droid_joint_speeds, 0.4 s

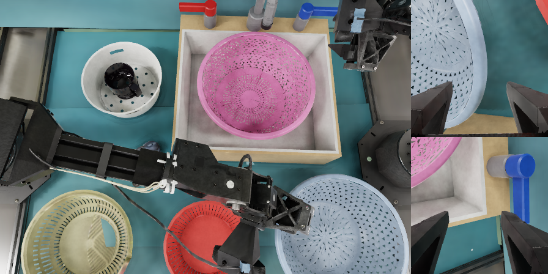R joints -45 -30 45 -11 41 -38, 236 -266 189, 49 31 -82, 87 -10 48, 45. L joints -10 36 -23 -7 49 103, -124 -138 111, -17 -46 -87, 30 82 -49, 47. Camera -129 3 677, 28 0 -96, 0 -100 0

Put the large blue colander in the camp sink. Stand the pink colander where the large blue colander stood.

[0.55, -0.15, 0.13, -0.18, 0.16, -0.05, 0.28, 0.00, 0.00, 0.00, 0.00, 0.00, 0.00, 0.28]
